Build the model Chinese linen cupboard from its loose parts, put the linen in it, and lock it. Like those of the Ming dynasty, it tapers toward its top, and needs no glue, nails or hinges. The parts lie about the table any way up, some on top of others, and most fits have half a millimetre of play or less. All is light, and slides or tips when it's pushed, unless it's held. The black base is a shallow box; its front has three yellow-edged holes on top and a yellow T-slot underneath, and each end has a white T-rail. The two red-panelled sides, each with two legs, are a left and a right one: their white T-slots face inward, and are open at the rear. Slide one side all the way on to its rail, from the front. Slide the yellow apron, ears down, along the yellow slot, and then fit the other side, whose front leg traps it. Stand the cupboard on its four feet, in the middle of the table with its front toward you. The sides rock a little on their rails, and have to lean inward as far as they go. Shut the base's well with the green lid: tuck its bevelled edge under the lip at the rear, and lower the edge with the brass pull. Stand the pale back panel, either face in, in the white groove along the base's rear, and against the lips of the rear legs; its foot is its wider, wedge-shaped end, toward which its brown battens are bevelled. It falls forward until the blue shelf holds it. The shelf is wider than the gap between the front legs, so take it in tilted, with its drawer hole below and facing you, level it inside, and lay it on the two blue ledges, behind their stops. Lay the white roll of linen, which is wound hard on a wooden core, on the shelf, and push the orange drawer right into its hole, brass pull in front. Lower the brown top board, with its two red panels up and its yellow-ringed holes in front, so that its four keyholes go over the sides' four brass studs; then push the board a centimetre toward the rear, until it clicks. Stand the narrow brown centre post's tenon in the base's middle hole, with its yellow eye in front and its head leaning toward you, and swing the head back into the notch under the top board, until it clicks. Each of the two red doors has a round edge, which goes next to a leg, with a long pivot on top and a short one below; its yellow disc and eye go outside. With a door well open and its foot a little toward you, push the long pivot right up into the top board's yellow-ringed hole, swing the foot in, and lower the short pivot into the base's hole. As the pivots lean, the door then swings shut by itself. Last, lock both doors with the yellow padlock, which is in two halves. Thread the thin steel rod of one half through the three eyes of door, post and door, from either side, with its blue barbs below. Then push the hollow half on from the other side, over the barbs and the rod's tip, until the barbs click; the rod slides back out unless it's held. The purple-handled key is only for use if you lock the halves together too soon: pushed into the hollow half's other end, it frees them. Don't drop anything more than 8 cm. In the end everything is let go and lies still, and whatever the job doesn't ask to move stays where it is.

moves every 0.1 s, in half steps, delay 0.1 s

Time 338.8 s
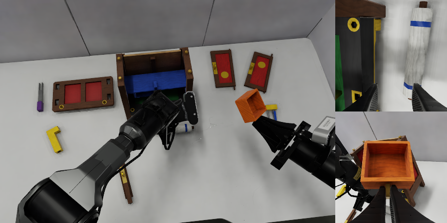C568 R546622294427517566567540563004 L496673312501597525515524404035

L512514475490508505500
L512512475490508505500
L512512477490508505500
L508508481492506503500
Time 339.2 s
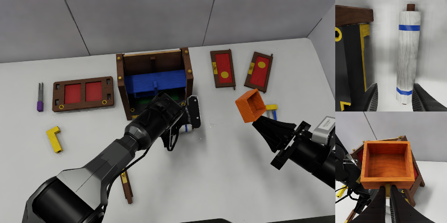C568 R546622294427517566567540563004 L498675311500598521511521403035

L504504482494504503500
L503502486494502501500
L503502486
L503502486
